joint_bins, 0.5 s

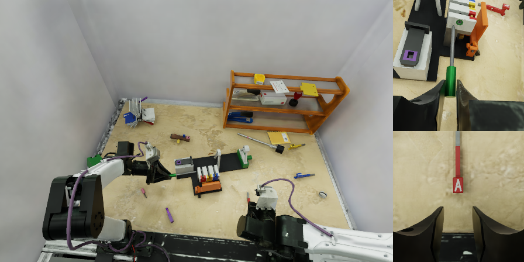R joints 82 60 34 -53 41 73, 114 -159 73, 66 0 -75, 1 -100 1, 39. L joints 7 84 37 -26 73 60, 245 183 97, 20 -94 -27, -94 -26 21, 14. Camera -83 53 819, 62 4 -79, 8 -100 2

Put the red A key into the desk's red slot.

128 128 128 128 128 128 115 128 127 128 126 128 128 0
